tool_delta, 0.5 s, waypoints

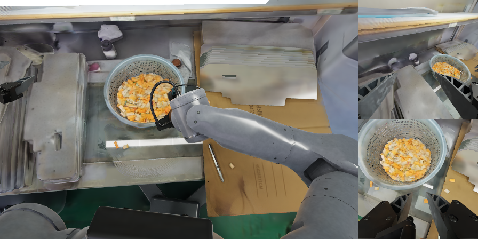R -9 701 251, -15 93 32, 91 0 41, 27. L -398 531 306, 38 57 73, 89 0 -46, 83. Camera 824, 0 94 33, 100 0 0

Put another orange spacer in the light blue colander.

R428528560501497498501
